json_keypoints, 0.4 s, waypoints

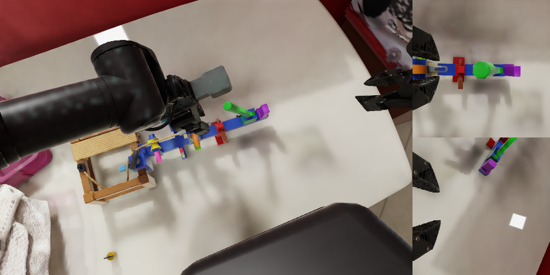R 316 -432 241, 40 28 -87, 57 -82 0, 43. L 392 -40 188, 0 -34 -94, -100 0 0, 25. Camera 168 29 942, 23 -8 -97, -33 -94 0
{"right": {"points": [267.1, -465.6, 345.3, 297.6, -406.0, 240.9, 333.5, -457.9, 240.8]}, "left": {"points": [391.5, 1.0, 300.6, 369.4, -40.3, 187.9, 414.3, -40.2, 188.0]}}

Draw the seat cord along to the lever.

{"right": {"points": [266.9, -465.5, 345.3, 297.3, -405.6, 240.9, 333.6, -458.0, 240.8]}, "left": {"points": [391.6, -3.6, 256.0, 367.8, -44.8, 143.5, 413.5, -45.1, 143.2]}}
